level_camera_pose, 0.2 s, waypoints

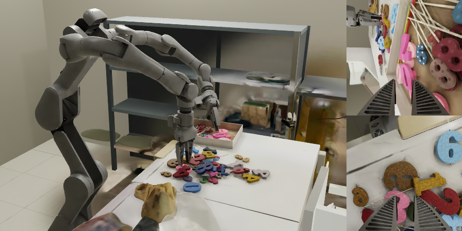R 49 801 1595, -1 100 1, 73 0 69, 36. L 234 774 1954, 15 50 -86, -9 87 49, 37. Camera 832, 0 34 94, 100 0 0
R512700649499600501573500569036 L559694738515550414491587549037

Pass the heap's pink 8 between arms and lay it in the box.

R511700647500600500573500568040 L559693738515550415492586550038
